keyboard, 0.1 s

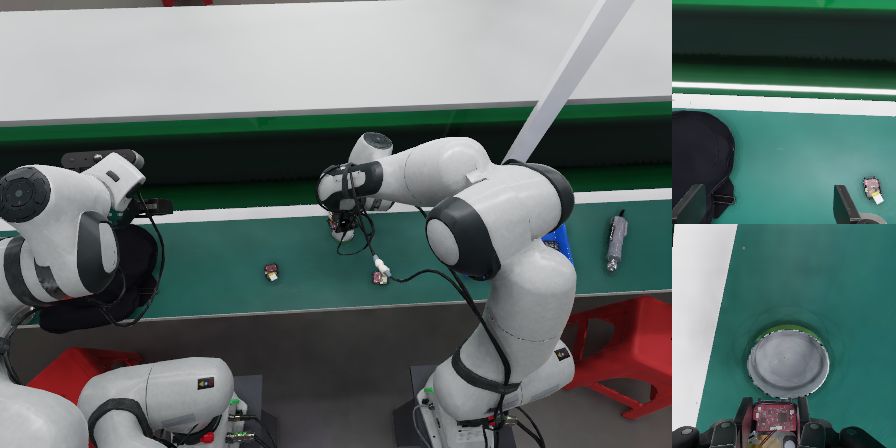R 10 1061 580, -25 96 -10, 37 0 -93, 36. L -389 727 425, -4 89 46, 100 0 9, 90. Camera 1113, 1 88 48, 100 -1 0

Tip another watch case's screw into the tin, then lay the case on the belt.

R> x16
